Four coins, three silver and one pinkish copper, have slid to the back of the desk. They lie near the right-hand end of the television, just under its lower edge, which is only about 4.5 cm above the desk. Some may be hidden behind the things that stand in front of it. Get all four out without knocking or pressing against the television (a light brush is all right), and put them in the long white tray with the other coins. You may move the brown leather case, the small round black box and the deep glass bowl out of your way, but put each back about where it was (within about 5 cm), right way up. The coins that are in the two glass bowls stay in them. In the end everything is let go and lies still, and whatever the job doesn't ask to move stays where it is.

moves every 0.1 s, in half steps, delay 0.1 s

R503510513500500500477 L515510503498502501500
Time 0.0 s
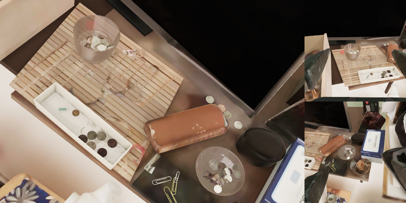C556 R587611260523555580596503471089e542562114 L447611347572526564567499426088e330620243

R505520527500500500477 L531518502497502505500
R505534546500500500479e546476542 L554534504494504508500e491444560
R507542557498498501491e560474554 L566542504493506511500e495432578
R510554560496498501492 L585558504492510515500
R512554566498500501495 L593560507492510515500
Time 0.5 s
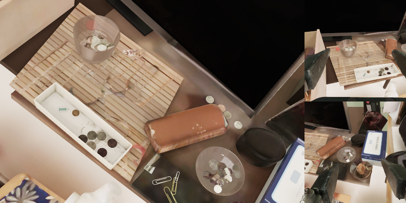C556 R590619270523556580596502471062e553562123 L461619348572533560564501423088e331611259

R507554570498498501492 L600566509489508515500
R506554571498498501494e586546566 L600568509489508515500
R509552572500498503492e579552567 L601568511490510516500
R510554570500498503495 L600568512490508516500
R510556570500500503492 L600566515490508516500
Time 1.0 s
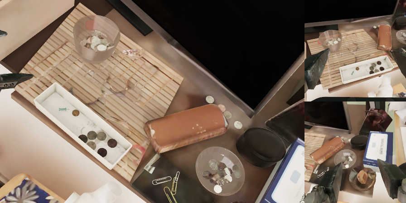C556 R593630287523556580596501472051e572569139 L487634350572547551557502418088e345598292

R509556569498500501494e539470588 L598568513490508516500
R510560567496500501492e525430603 L597566517492508515500
R511564565494498500495 L599566518492508515500
R511564565497498500485 L598566519490506516500
R512562566497500500487 L598564519490506516500
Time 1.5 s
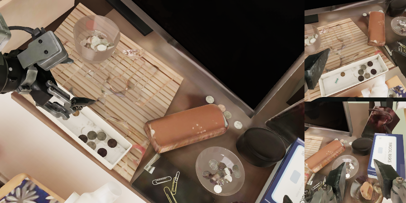C556 R596642305523555580596502471039e581565161 L513651352568561541550502413088e373590316

R512560566494500500491 L599564520493506516500
R510558567 L599564520492506515500e633480541
R512556569 L599564520490508516500e634480530
R512556569 L596562529493506516500
R513556568 L597560530493506516500
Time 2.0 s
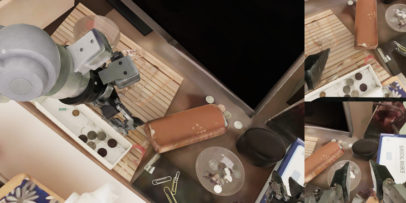C556 R599655321523557579596501471030e583562185 L539666354562573530542502409088e406587326

R513554568 L595570524490506516500
R513556568e494518595 L590572531493504511500e634504491
R512554569e490522593 L585578535497500508500e628512483
R512554569 L562576539501498507500
R513554571496500498500 L552570537
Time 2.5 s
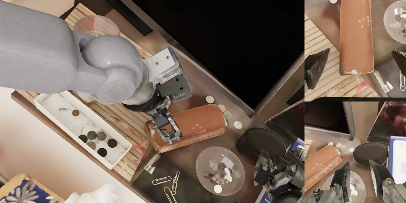C556 R602668338523557579596501471030e582567207 L562684358556580523537500407088e435590325

R512552569 L534560531
R509548566 L527548522
R509540550 L513524515
R507532539 L504510507
R505516522 L501500504
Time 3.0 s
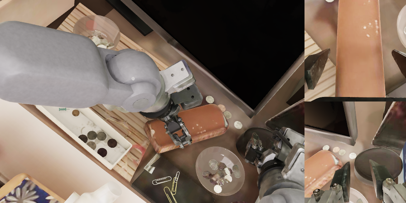C556 R605678352524558578596500471030e579575221 L568693362555580523538501408088e446597322

R499508508 Le504490499
Le504490499
hold
L500498503
hold
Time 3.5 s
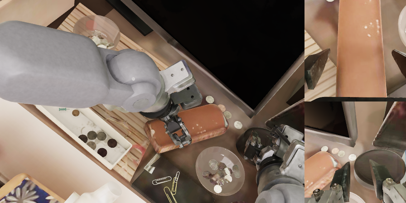C556 R605679352524558578596500471030e579577223 L568694362555580523538501408088e447597322

hold
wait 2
L508510503
L516524507
L518536508500498500500
L515538508
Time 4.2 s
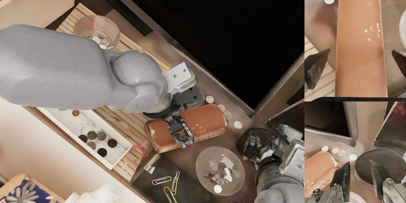C556 R605679353523558578596500471030e579577223 L571697363555580524539501408088e450599321

L516536510
L516536510500498500500
L509524508500496500471
L501510504500498500471
L498502501500500500478
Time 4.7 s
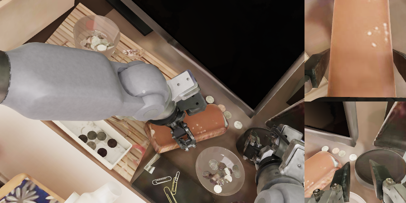C556 R605679353523558578596500471030e579577223 L574703364555580524540500408067e454604319

L498502501500500500492
hold
hold
hold
L498502501500500500507
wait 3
L493484501500500500490
L484464500
L477438501
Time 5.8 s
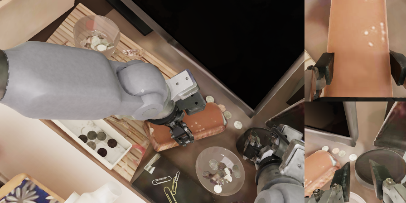C556 R605679353523558578596500471030e579577223 L571701365555580524540500408063e452602320

L477422498
L468422506
L461428515
L443446538
L433458554
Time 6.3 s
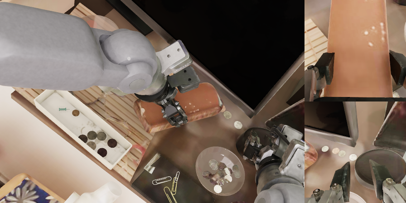C556 R605679353523558578596500471030e579577224 L562684369556580524540500408063e440591324

L422472569e451462508
L422476572e459462504
R489506512500506500500 L422478575
R478514524500514500500 L420478582
R460522539498520501500 L428478575
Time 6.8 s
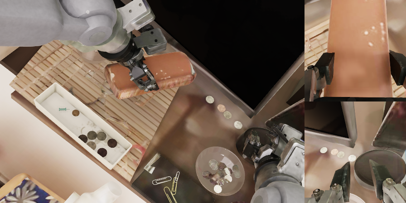C556 R604680355528558577594500466030e577579227 L542680386555580523539500408063e429585326

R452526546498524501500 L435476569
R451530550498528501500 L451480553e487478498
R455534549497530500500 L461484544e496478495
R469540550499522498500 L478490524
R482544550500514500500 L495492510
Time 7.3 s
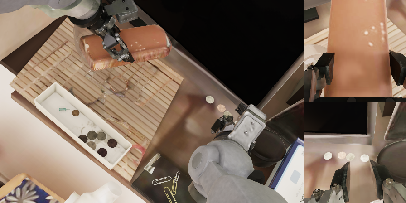C556 R594687366544559567584500445030e567587242 L530677398555580524540500408063e425582326

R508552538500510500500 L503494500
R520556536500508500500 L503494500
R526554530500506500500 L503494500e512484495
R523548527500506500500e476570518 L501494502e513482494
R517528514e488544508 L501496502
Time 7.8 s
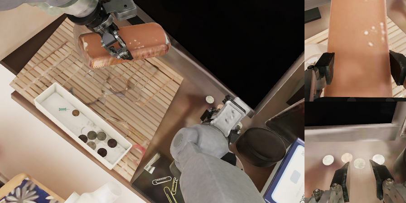C556 R598699375548559565580500440030e560600251 L530677398555580524540500408063e425581326

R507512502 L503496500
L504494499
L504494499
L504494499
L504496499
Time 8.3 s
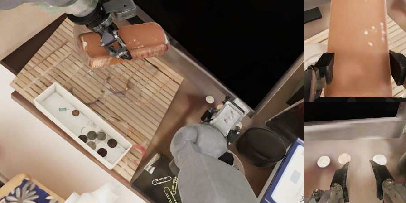C556 R598701375549559564579500439030e559605252 L530677398555580524540500408062e426580325

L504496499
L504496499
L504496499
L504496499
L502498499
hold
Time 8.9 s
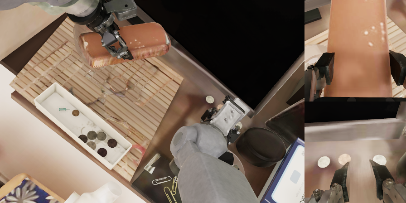C556 R598700375549559564579500439030e558605252 L531676398555580524540500408062e426580325

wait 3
R493504511
R488508523
R482512531
R480514533
R491516526
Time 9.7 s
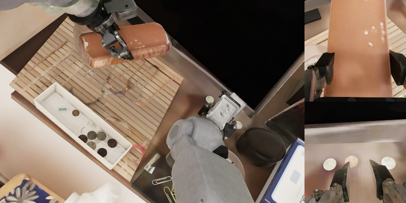C556 R596702380549559564579500439030e554608255 L531676397555580524540500408062e426580325

R497518521
R502520511
R501518507
R500514503
R498512501
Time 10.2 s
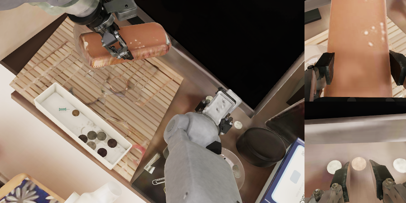C556 R597705383549559564579500439030e549614257 L531676398555580524540500408062e426580325

R496510501499498498478
R494510500497498500478
R494508500498498501483
R494508500498498501494e505510496
R494508500500500500494
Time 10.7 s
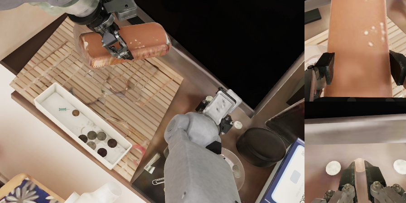C556 R597705384549559564580499440015e549614257 L531676398555580524540500408062e426580325

R497508497501502502494
R492492491
R487476482
R474450470
R465434459
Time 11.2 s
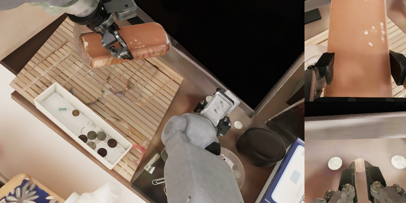C556 R595701380550559563579499438015e554608254 L531676398555580524540500408062e426580325

R447424448
R436420441
R413434451495492504490
R397450459492488507490e523444472
R383474474490484506490e510466487
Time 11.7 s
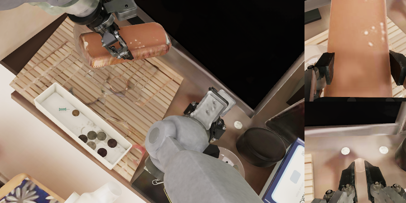C556 R578685367547562563581499441015e563590247 L531676398555580524540500408062e426580325

R378490481491482508490
R375498486490482506490
R375500486490482506490
R372504489490482506490
R375510486490484506490
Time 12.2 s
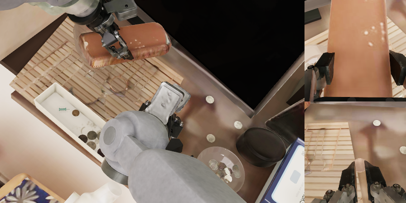C556 R549684362534570562588499453015e562585248 L531676398555580524540500408062e426580325

R375516486490484506490
R378522486490484506490e477522522
R382526485490484506490e478534524
R381534484488484508490
R403530488491486505490
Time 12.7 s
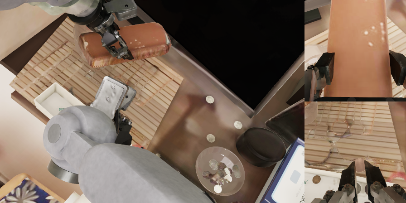C556 R521689359523578559594499465015e556588253 L531676398555580524540500408062e426580325

R425522493494490502490
R462514496e495528507
R483506499e504524499
R496506498
hold
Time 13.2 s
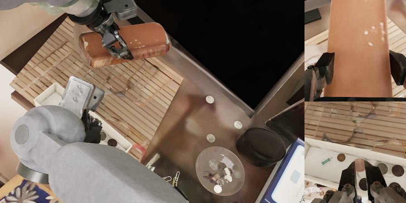C556 R511692358519579558595500469015e553592256 L531676398555580524540500408062e426580325

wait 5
R501512502
R501524504
R498536504
R495538504e504546499
R497536503498498501490e506550498
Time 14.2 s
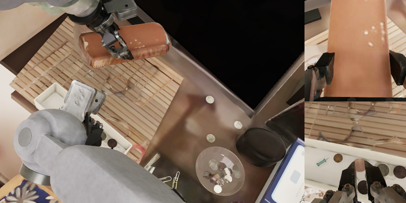C556 R512697359520579559595499470015e553596256 L531676398555580524540500408062e426580325

R496538498
R498522501500500503516
R496508501500498500516
R496502501500498500513
R497500500500500500505
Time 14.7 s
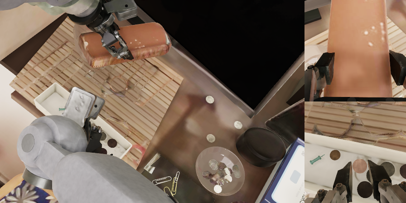C556 R512702359519579558595500470029e553601256 L531676398555580524540500408062e426580325

hold
R496500501
R494500500
R494476500
R494452500
R508416503
R524398503e532454475
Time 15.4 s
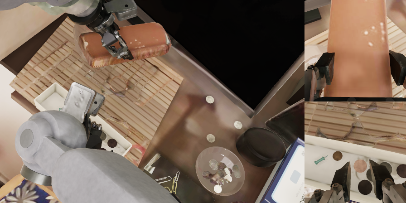C556 R512694358518580557595500470030e556598254 L531676398555580524540500408062e426580325

R565422502498500501500e545462464
R595456500493500504500
R621486497490502503500
R626490500491502502500
R626498497491502502500
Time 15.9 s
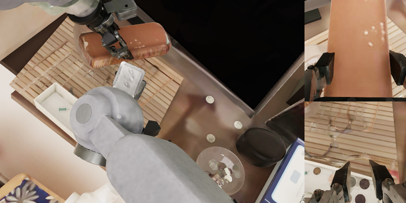C556 R534684358516584552596500471030e565591246 L531676398555580524540500408062e426580325

R626498497491504502500
R626498497491504502500e516470476
R626496497491504502500e507464484
R631494496493504501500
R631494496493504501500
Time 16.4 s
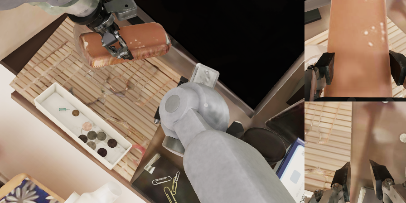C556 R563685357514588545595500470030e568586242 L531676398555580524540500408062e426580325

R623508500491502502500e488486510
R616520503490502503500e454464542
R590548510493502498500
R568564518498502491500
R524578516
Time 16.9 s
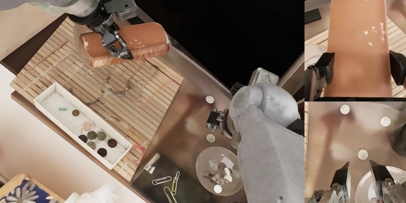C556 R587692359513591540595500468030e564586246 L531676398555580524540500408062e426580325

R503576513
R499538511e479526521
R498514504e486504512
hold
R498494504
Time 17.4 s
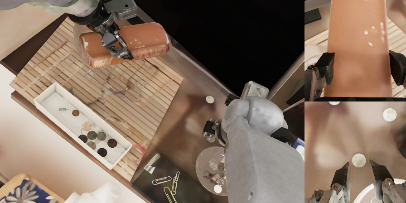C556 R588702360513591539595500468030e560593250 L531676398555580524540500408062e426580325

R497496505
R495496504
R495498504
R495498504
R497498503
R496498501
R496498501
R497498503
R497498503
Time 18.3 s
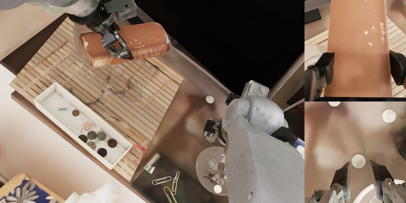C556 R587702360513591539595500468030e560593250 L531676398555580524540500408062e426580325

R497498503
R496498501
R496498501
R497498503
R498498504
R497498503
R496500501
R496500501
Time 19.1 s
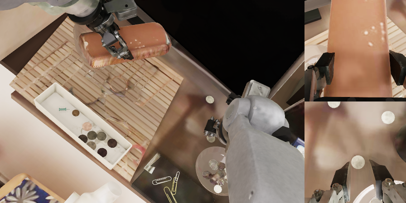C556 R588702360513591539595500468030e560594251 L531676398555580524540500408062e426580325

R496508501
R496516501
R494522500
R494520500
R496514501
R496510501
R494508500500500500478
